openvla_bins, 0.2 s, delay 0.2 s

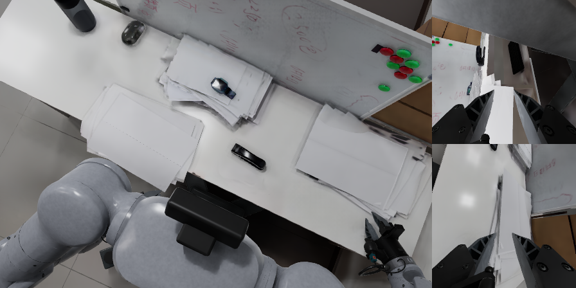R 451 217 1032, -11 -63 76, 30 -75 -58, 29. L -192 158 1154, 81 -42 41, -20 46 86, 35. Camera 1148, 0 -16 -99

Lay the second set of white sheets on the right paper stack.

128 128 128 128 128 128 91 122 134 128 127 127 128 202
